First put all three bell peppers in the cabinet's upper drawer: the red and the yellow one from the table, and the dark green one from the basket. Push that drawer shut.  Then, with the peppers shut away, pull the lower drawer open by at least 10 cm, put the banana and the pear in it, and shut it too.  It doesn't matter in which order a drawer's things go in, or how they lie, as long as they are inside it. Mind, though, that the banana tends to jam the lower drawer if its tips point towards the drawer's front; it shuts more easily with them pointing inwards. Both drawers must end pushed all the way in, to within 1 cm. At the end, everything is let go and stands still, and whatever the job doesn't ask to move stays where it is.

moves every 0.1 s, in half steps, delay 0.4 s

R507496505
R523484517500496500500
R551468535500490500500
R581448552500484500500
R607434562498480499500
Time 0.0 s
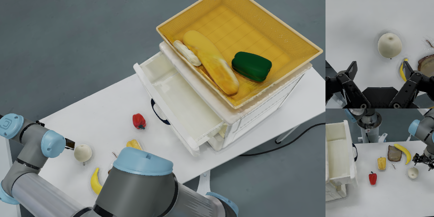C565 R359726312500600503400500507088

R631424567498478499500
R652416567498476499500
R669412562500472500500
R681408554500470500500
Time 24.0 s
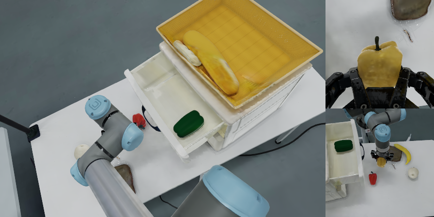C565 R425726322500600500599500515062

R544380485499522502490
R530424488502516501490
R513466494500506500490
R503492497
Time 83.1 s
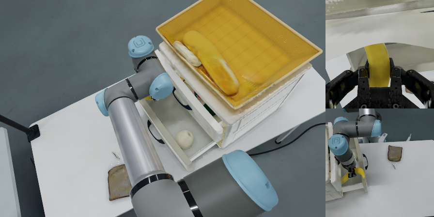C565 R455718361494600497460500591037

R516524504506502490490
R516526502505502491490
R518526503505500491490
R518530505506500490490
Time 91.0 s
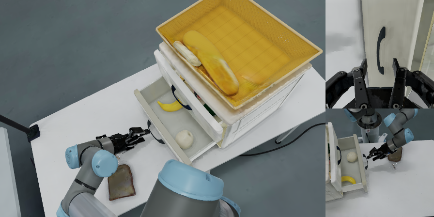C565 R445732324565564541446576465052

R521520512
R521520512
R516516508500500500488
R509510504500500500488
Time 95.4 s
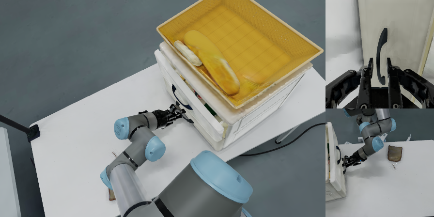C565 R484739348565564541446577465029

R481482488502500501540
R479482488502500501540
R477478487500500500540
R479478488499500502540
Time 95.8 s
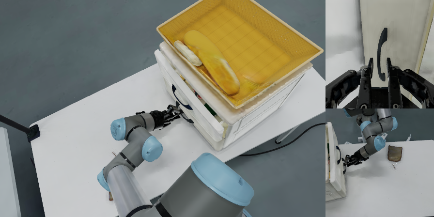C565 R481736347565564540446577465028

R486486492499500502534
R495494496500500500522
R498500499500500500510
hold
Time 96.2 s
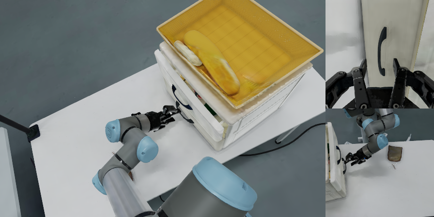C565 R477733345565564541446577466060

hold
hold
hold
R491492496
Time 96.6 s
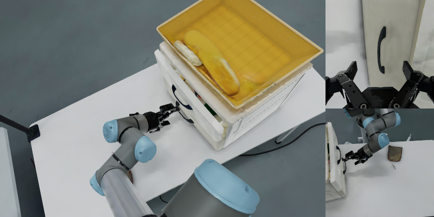C565 R476732344565564541446577466089

R465474485
R434450471
R415430455
R416422446
R432426448
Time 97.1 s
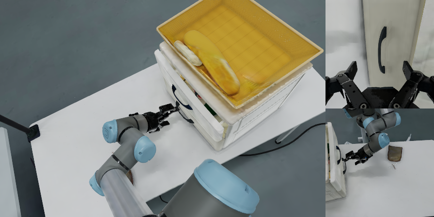C565 R475731343565564540446577465089

R456448464
R480474484
R495492496
hold
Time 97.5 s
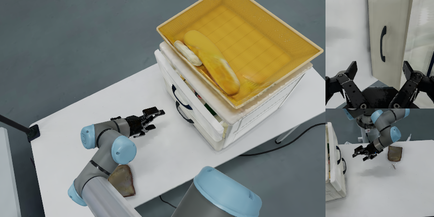C565 R460718334565564541446577465089

hold
hold
hold
hold
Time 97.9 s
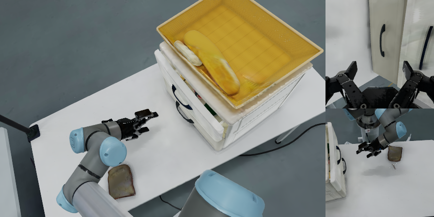C565 R457715332565564541446577466089

hold
hold
hold
hold
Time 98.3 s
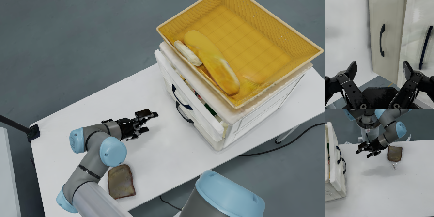C565 R457714332565564541446577466089

hold
hold
hold
hold
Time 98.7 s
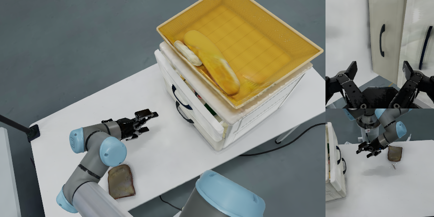C565 R457714332565564541446577466089

hold
hold
hold
hold
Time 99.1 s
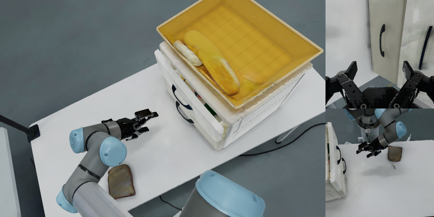C565 R457714332565564541446577466089

done
